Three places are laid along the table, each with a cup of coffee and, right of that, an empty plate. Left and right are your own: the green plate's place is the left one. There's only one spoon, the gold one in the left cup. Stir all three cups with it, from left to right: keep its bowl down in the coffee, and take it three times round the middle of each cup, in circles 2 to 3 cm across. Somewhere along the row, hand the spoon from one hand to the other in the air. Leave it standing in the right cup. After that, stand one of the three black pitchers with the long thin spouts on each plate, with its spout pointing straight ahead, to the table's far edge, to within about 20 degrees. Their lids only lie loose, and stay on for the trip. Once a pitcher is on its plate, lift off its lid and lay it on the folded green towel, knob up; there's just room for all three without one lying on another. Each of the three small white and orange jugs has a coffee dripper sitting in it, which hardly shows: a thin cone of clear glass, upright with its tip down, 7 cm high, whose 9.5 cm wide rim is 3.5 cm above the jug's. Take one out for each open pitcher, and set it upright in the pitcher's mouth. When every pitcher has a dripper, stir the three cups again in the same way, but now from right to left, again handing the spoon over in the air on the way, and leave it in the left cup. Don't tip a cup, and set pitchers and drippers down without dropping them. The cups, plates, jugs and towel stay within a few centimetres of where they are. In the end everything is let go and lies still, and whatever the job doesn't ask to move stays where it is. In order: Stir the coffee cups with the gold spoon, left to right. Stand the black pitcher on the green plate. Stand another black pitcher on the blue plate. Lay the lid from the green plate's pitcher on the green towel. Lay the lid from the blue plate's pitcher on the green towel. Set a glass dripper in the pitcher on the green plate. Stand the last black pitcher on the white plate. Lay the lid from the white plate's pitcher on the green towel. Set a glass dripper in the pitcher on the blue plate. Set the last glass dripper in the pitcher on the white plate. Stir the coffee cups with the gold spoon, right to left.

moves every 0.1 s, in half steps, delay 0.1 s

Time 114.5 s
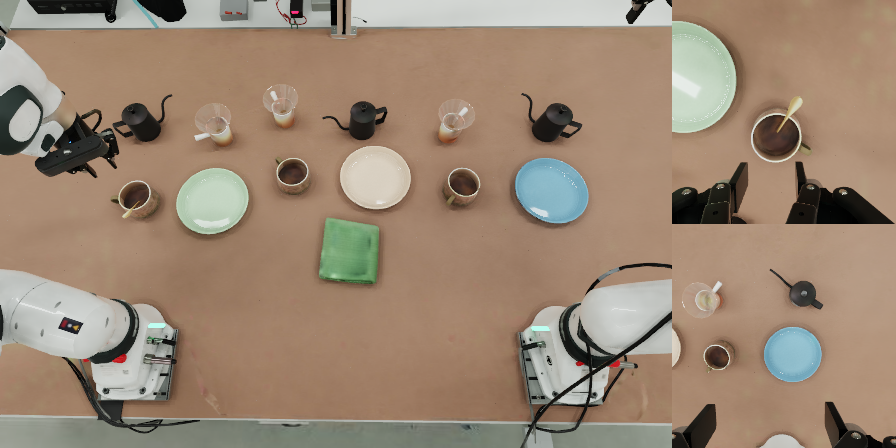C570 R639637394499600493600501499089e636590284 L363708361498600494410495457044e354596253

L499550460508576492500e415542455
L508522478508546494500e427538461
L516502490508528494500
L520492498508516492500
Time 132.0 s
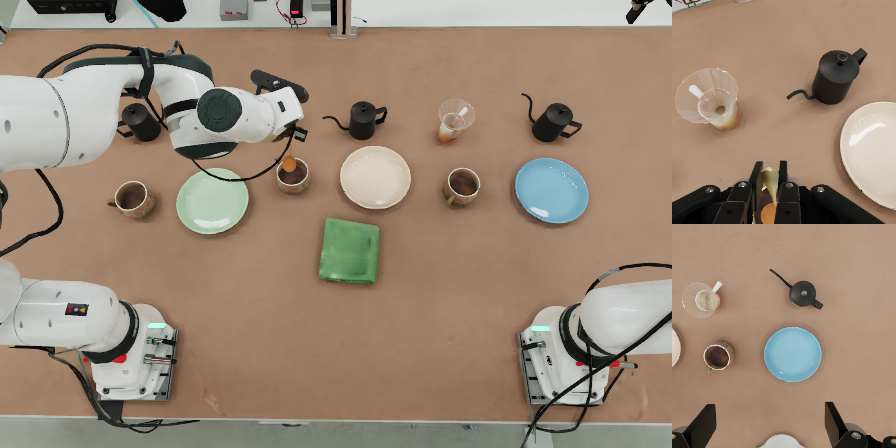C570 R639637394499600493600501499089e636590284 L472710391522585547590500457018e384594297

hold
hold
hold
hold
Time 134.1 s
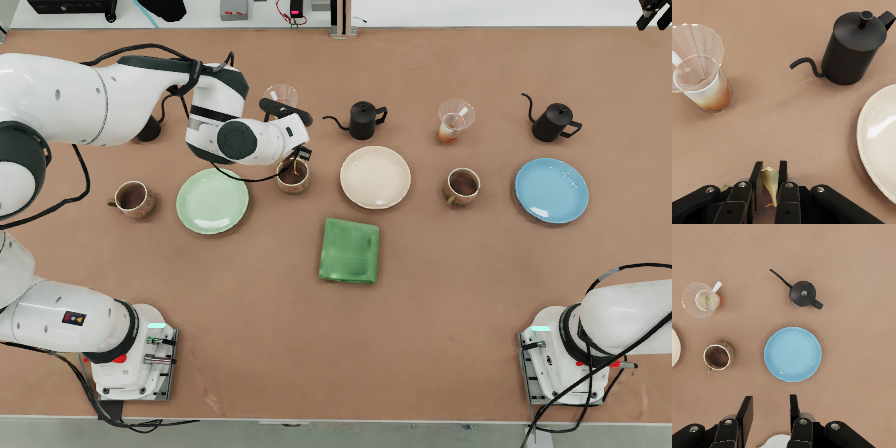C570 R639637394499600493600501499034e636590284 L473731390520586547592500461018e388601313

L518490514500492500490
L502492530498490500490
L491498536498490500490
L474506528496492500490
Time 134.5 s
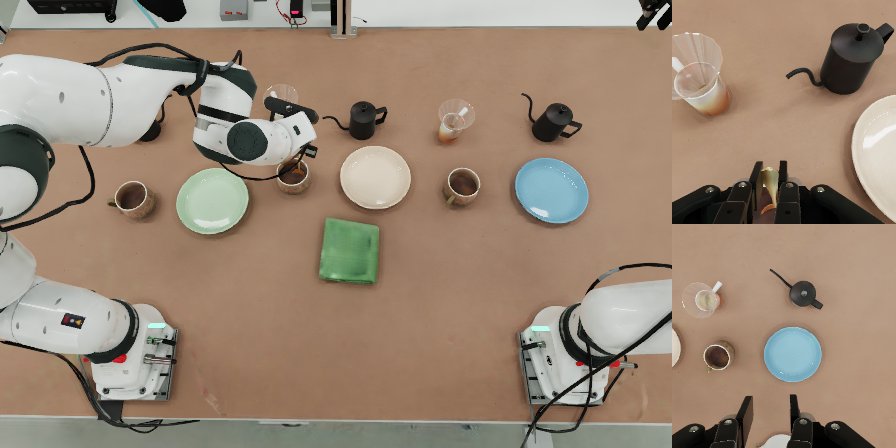C570 R639637394499600493600501499034e636590284 L475729392518585550594501465018e389601313

L462508517496492500490
L458508495494492498490
L460504477494492498490
L471502456494492498490
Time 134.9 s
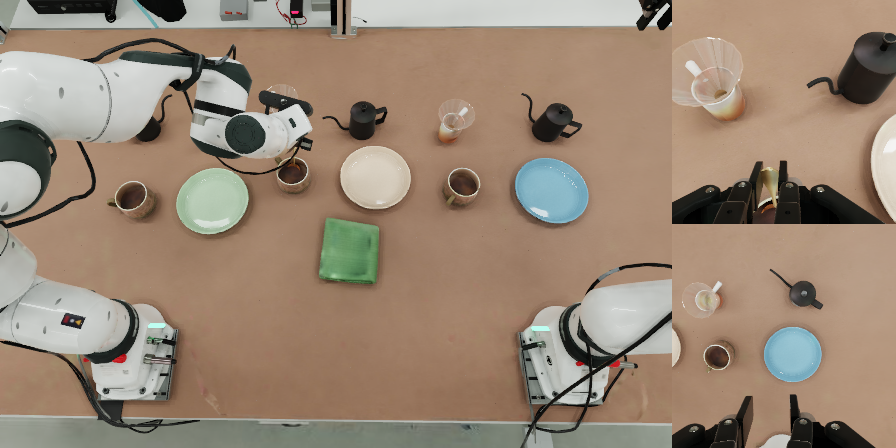C570 R639637394499600493600501499034e636590284 L471729396515585551595502469018e389602314

L479498442496492498490
L495492444498492498490
L507490446498492500490
L513488466500492500490
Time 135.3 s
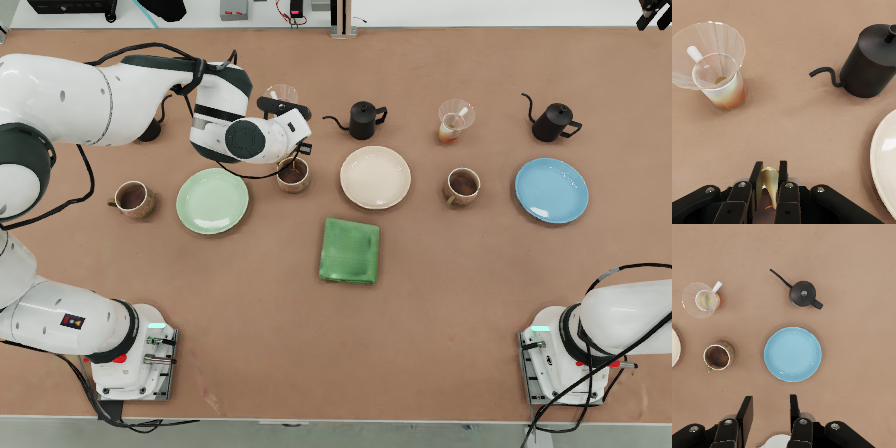C570 R639637394499600493600501499034e636590284 L472731392514585550596500472018e389602313

L516488484498490502490
L508488506498490500490
L502490524498490500490e496506512
L486494528498490500490e490504512
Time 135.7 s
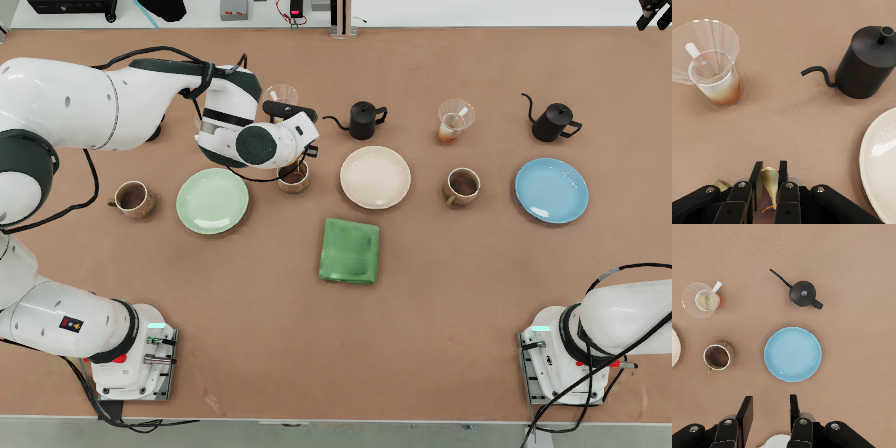C570 R639637394499600493600501499034e636590284 L474730391512585551597501476018e390601312

L472502526496490500490
L460506511494490498490
L454508497494492498490
L462506475494492498490
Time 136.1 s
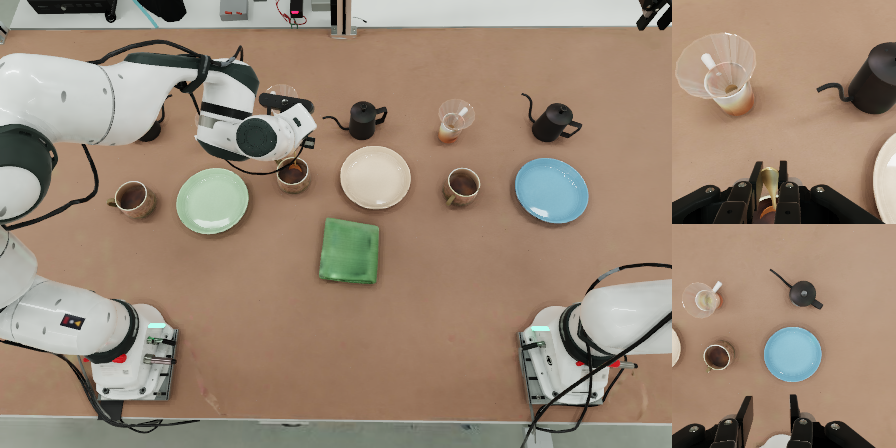C570 R639637394499600493600501499034e636590284 L471729396509584553598502481018e390602313

L467506452494492498490
L481502442496492498490
L493496438496492498490
L505488452498492500490
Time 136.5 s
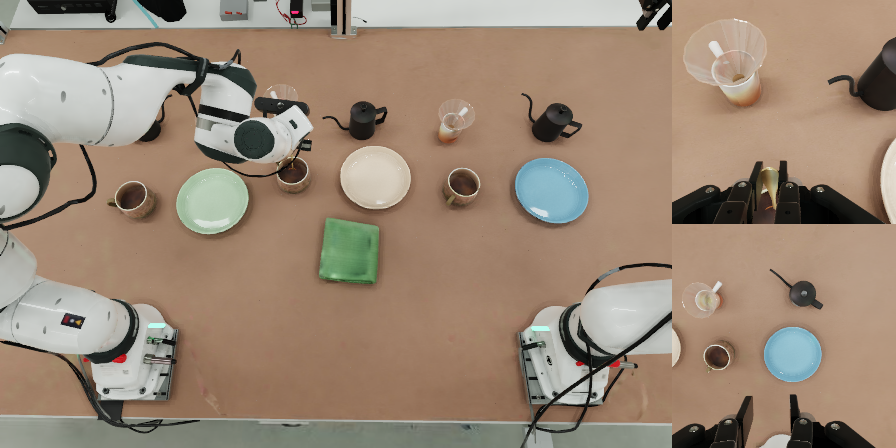C570 R639637394499600493600501499034e636590284 L470731394508585551599500485018e389602313

L511488466500490502490
L512488486500490502490
L512488506498490500490
L500490520498490500490
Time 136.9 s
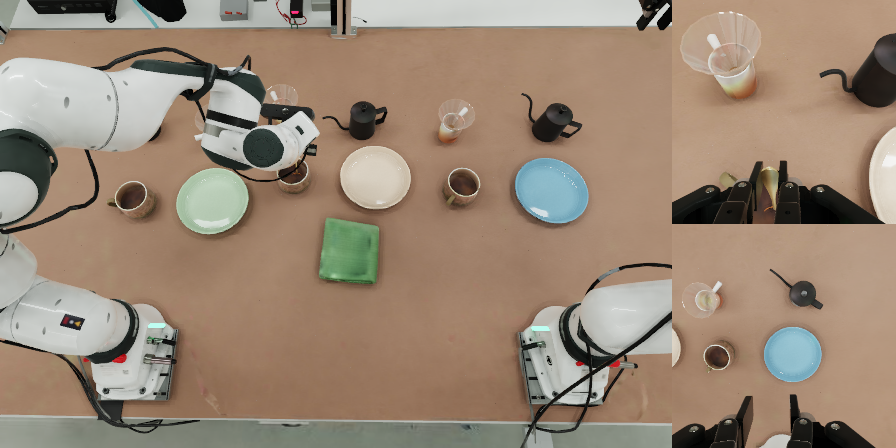C570 R639637394499600493600501499034e636590284 L472730391506585552599500488018e390601312

L488496530496490500490
L472504522494490500490
L460510515494490500490
L454510495494492500490
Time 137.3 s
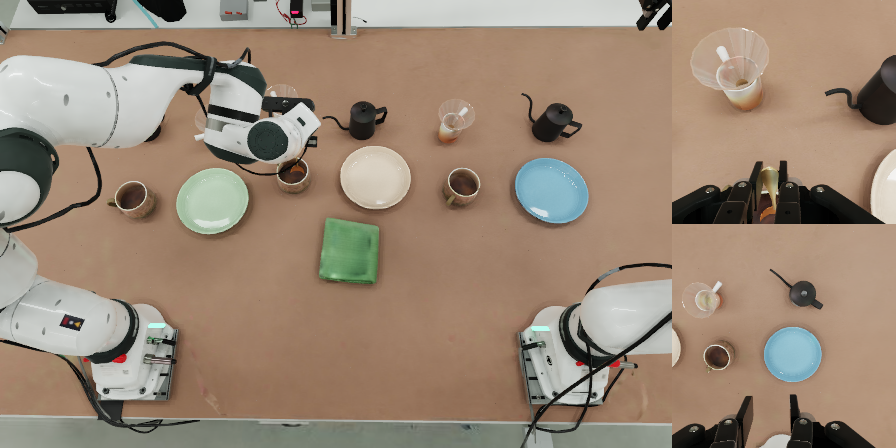C570 R639637394499600493600501499034e636590284 L471728395503584554600500493018e390602313

L454508477494492500490
R486504498500506500500 L465506457494492498490
R470508496500512502500 L475504442494492498490
R424522489500530504500 L491496456496492500490
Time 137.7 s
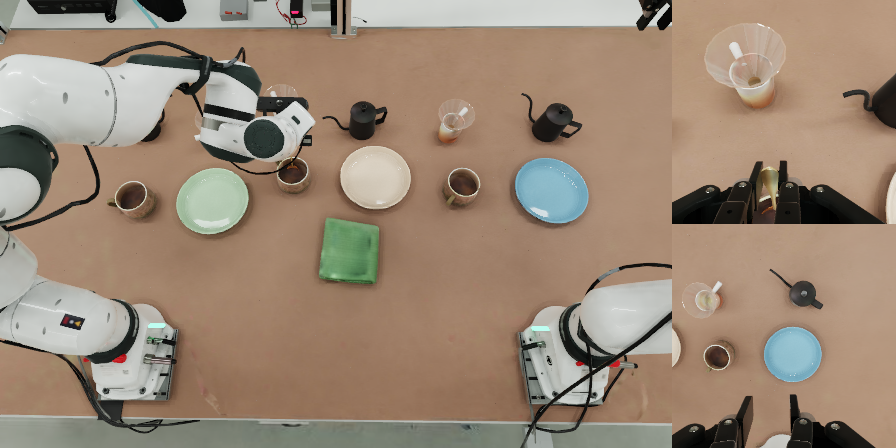C570 R639637394499600493600500498034e635590283 L468730396501585553600500497018e390602313

R382534482502548506500 L504490472496494500490
R342544476502562508500 L502466484
R325548467502568510500 L498444490
R319552457502572510500 L494402494
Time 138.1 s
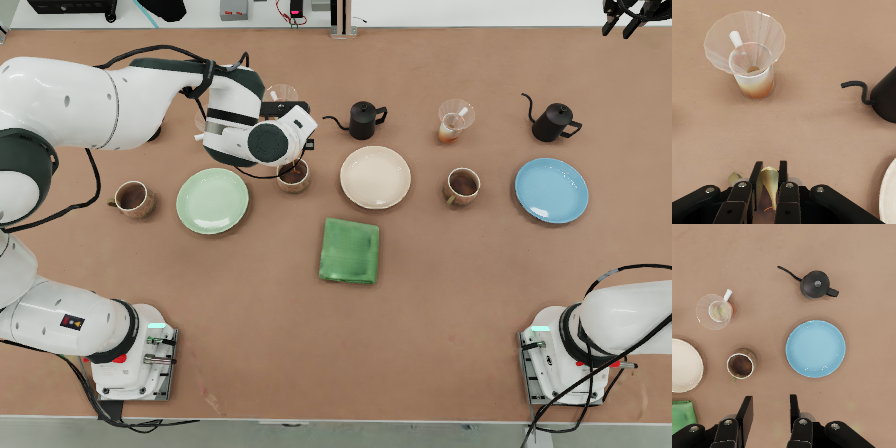C570 R623642394496600492597502475034e634590282 L469730393501586552600499500018e390601312

R323556455500574510500 L490368494498500504490
R319582455498576512500 L498374498492484504490
R313606457498576512500 L506394502484468502490
R309630457496576512500 L526444504470446498490
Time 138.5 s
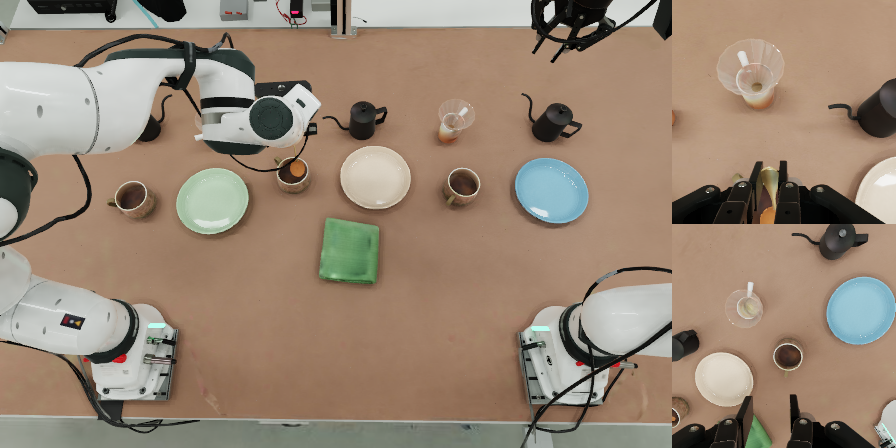C570 R594652390489599494581506442034e631590278 L471715394497587550600499507018e389598306

R307644457494576512500 L548490507456430491490
R305650457492576512500 L564526505448418481490
R305650463490576514500 L578550503446410473490
R302652469488574514500 L582564491447406467490
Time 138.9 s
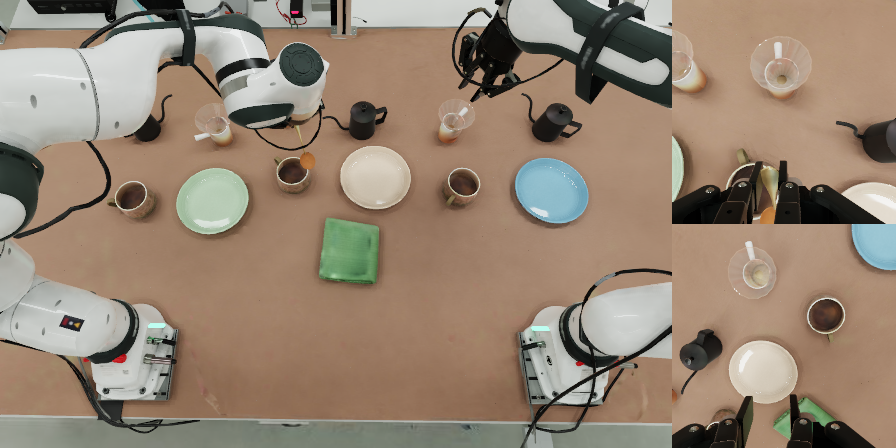C570 R563673384483598498553508416034e627590278 L475708394486594532590499543018e392601309

R300652475484574516500 L580562481451404463490
R306650479484568516500 L579554463457404457490
R312648483482564516500 L577542451463404455490
R354634492486548510500 L583532437473406450490
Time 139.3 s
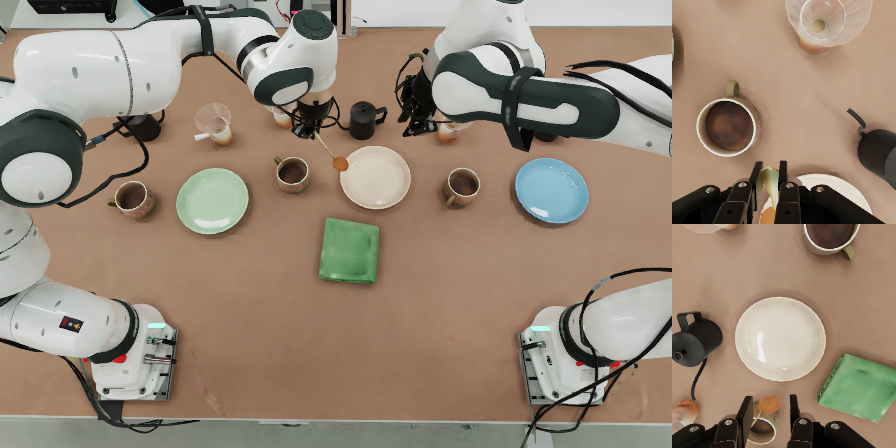C570 R534695378475597500519505402034e621593289 L486718391496600504557499582018e396610322

R392620502490534506500 L583530431479406448490e490476472
R432586511496518502500 L565526431487420454490e491470462
R458556517498510502500 L545522435493434464490
R476526518 L515506456500456478490
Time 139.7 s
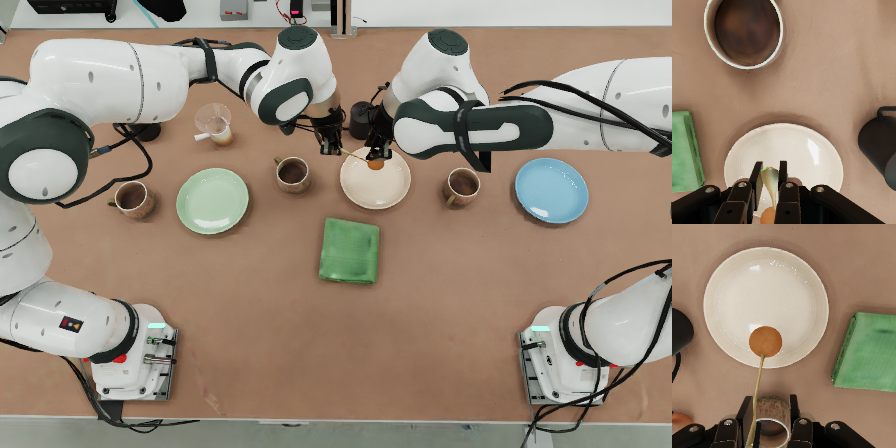C570 R518714376472596499502499400034e615598302 L502724382521598496515501599018e397611323

R486508516 L496492474502474488490
R490498514 L482484490502486494490
R492496512 L478480500502492496490
R494498510 L480482502504494496490
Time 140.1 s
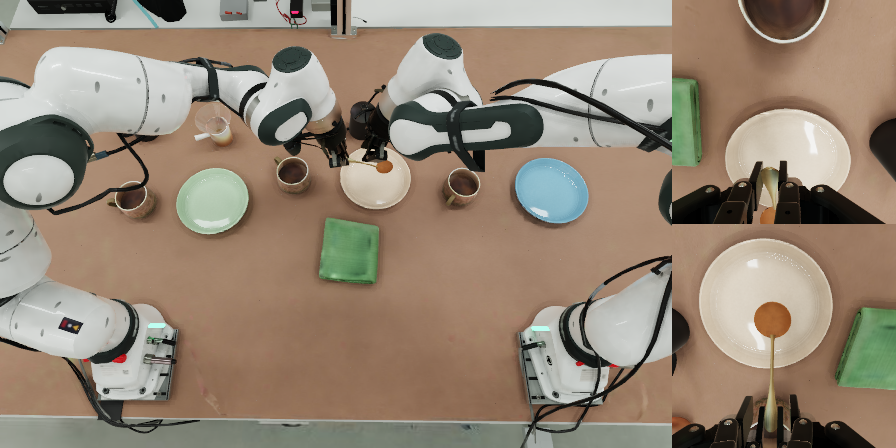C570 R516716377471596498501498400034e614600305 L505726378527596498503502600018e397609321

R494498510 L480486498502494496490
R494500508 L482490496
R494502506 L486492494
R496504504 L492496496
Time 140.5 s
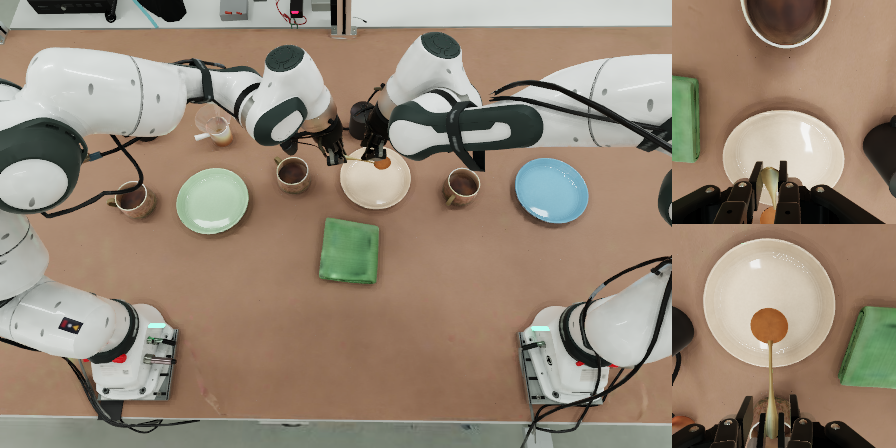C570 R516716377471596499500499400034e614600305 L503724378528596499499501600018e396608319

R498504502
hold
L504504502
L504504502
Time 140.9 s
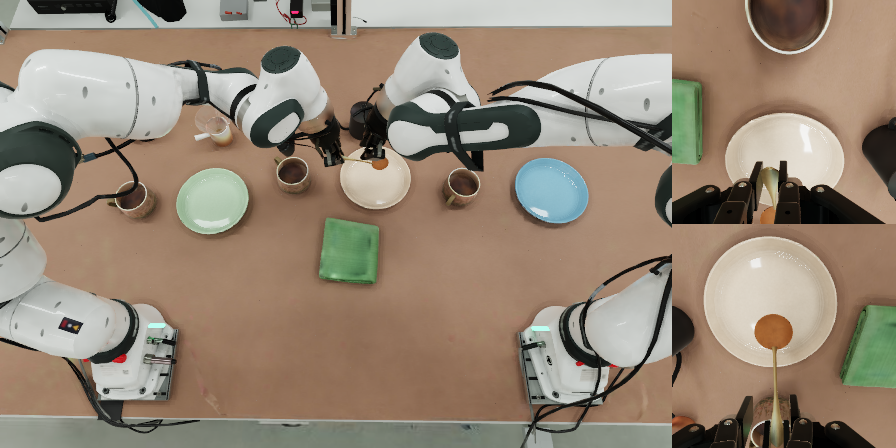C570 R516716378471596500500500400034e613600306 L502723377528596500499500600018e396606318

L504504502
L506504502
L506504502
L506504502
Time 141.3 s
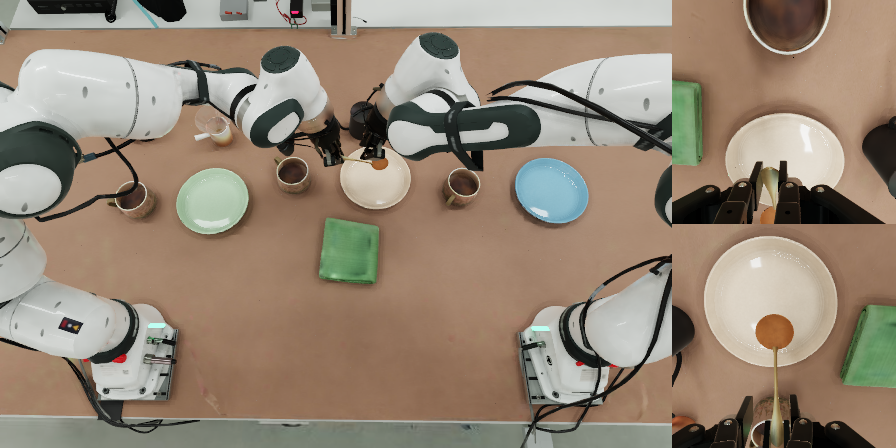C570 R515716378471596500500500400034e613600306 L502724377528596500500500600018e396606318

L506504502
L506504502
R498504498 L506504502
R494510498 L506502502
R486528496500498500500 L504500502
R476548494 L504498502
R474560496500498502500 L504496504
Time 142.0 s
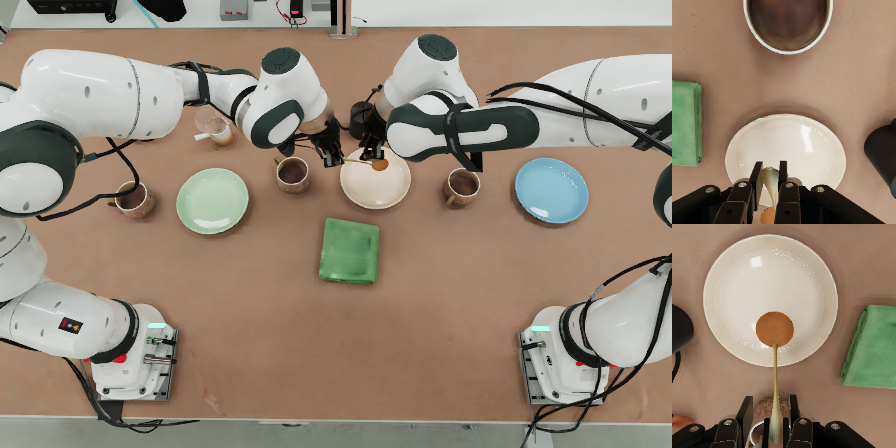C570 R515718378472596500501500400034e613601306 L502724377528596500500500600018e396607318

R474564498 L504496502
R480552502
R486538504
R492518506
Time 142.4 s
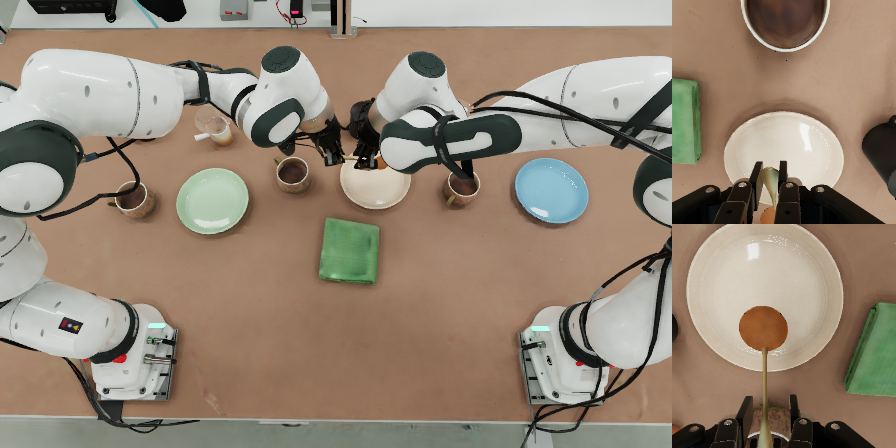C570 R512726376471596499502500400034e610604310 L502724378529596500500500600018e396607318

R494506506
R498500504
hold
hold
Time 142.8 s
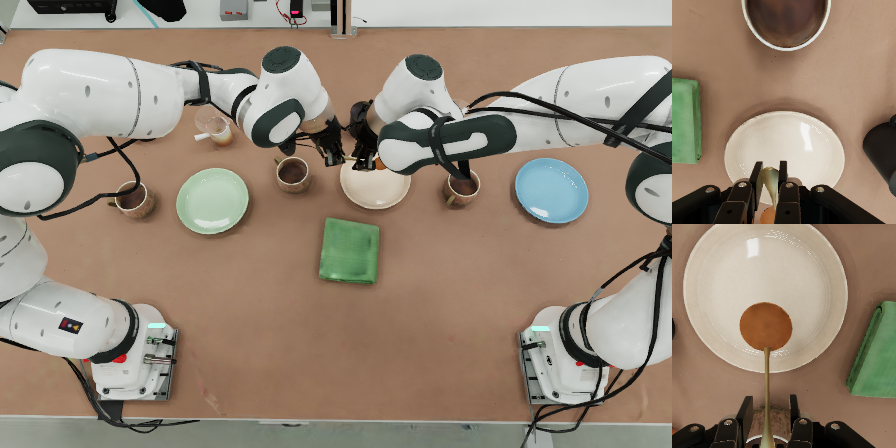C570 R511728377471596499502500400034e609605312 L502724378529596500500500600018e396607318

hold
R500500502500500500466
R500500502500500500466
R500500502500500500468
R500502500500500500485
